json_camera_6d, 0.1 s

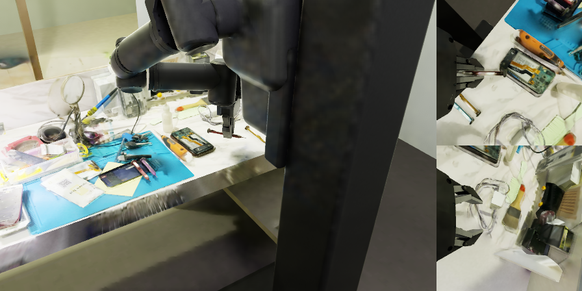R 83 -207 1611, -35 61 71, 62 -42 66, 62. L 33 -43 1422, 0 84 55, 31 -52 79, 14. Camera 807, 0 -83 -55
{"right": {"position": [0.083, -0.207, 1.611], "rotation": [-0.701, -0.674, 0.232, 0.621, -0.417, 0.664], "gripper": 0.062}, "left": {"position": [0.033, -0.043, 1.422], "rotation": [-0.951, -0.167, 0.260, 0.309, -0.524, 0.794], "gripper": 0.014}}

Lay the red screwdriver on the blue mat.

{"right": {"position": [0.112, -0.207, 1.594], "rotation": [-0.757, -0.470, 0.454, 0.644, -0.414, 0.644], "gripper": 0.045}, "left": {"position": [-0.027, -0.024, 1.390], "rotation": [-0.875, -0.265, 0.406, 0.485, -0.481, 0.730], "gripper": 0.000}}
